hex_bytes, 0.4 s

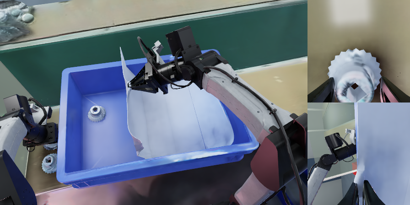R -60 525 375, -89 45 -2, 44 89 6, 9. L -377 754 301, -2 97 24, 99 -1 16, 54. Camera 788, 0 86 51, 100 0 0

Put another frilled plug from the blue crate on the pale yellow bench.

800800800800800800FFF8578075A27FB80181C73E
